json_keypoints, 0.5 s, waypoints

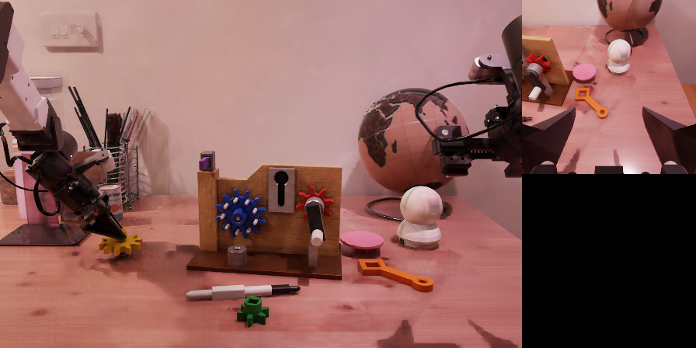R 245 -283 213, 82 2 -57, 2 -100 -1, 74. L 467 253 45, 24 -58 -77, 93 36 2, 22. Camera -338 -16 350, 97 1 -23, 2 -100 0
{"right": {"points": [146.7, -285.0, 281.8, 244.3, -235.6, 213.6, 246.0, -330.0, 212.9]}, "left": {"points": [437.7, 323.5, 137.5, 486.4, 260.9, 45.1, 447.4, 245.8, 44.3]}}

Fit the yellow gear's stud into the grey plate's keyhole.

{"right": {"points": [146.7, -284.8, 281.8, 244.3, -234.7, 213.6, 246.1, -330.3, 212.9]}, "left": {"points": [322.2, 223.5, 175.5, 395.5, 153.6, 110.4, 379.5, 150.3, 98.9]}}
